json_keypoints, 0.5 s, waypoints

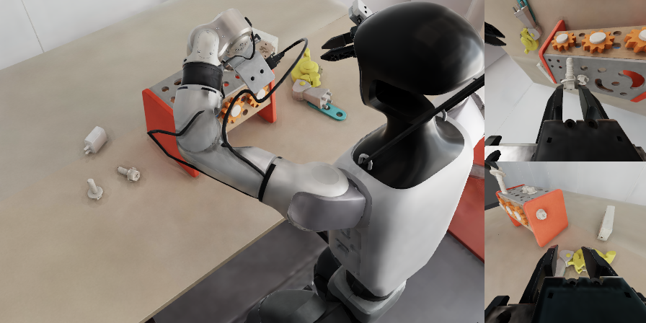R 375 -208 129, 56 72 -40, 76 -64 -8, 38. L 367 45 220, 47 -33 -82, 4 93 -35, 22. Camera -220 415 780, 52 -35 -78, -55 -83 0
{"right": {"points": [306.8, -295.0, 177.3, 352.6, -190.0, 131.4, 396.6, -227.0, 126.8]}, "left": {"points": [311.3, 85.1, 318.2, 368.3, 65.3, 212.3, 366.4, 25.6, 227.3]}}

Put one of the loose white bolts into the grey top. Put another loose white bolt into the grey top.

{"right": {"points": [306.6, -294.7, 177.6, 352.5, -189.7, 131.6, 397.0, -227.5, 127.0]}, "left": {"points": [328.9, 42.5, 337.9, 397.0, 34.3, 238.6, 389.7, 8.8, 239.2]}}
